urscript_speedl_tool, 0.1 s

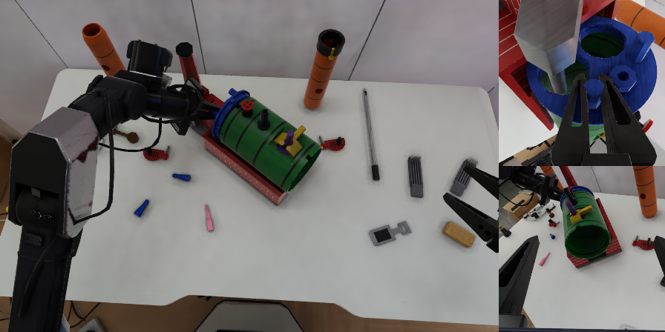R 317 449 158, -68 10 73, 69 41 59, 97. L -76 602 383, 71 66 26, 45 -70 55, 14. Camera 729, 0 92 39, 100 0 0

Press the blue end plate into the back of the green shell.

speedl(in_tool([0.000, 0.000, 0.000, 0.00, 0.00, 0.00]), a=5) # right
rq_move(1) # right
speedl(in_tool([0.000, 0.000, 0.000, 0.00, 0.00, 0.00]), a=5) # left
rq_move(255) # left
